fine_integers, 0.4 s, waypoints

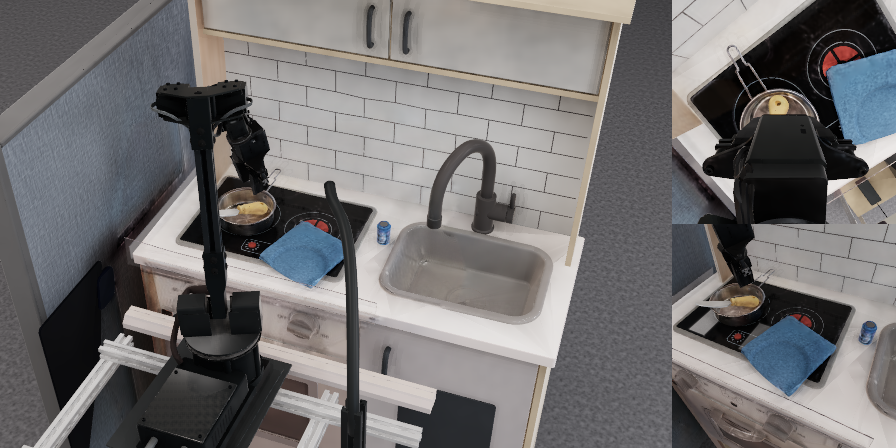R 333 112 79, 17 -10 -98, -58 -81 -2, 32. Camera -728 -428 930, 73 28 -62, 35 -94 0
33347,11204,7887,29360,-9459,3017,3193

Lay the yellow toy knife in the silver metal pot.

33769,7908,9820,29401,-9911,2224,3328
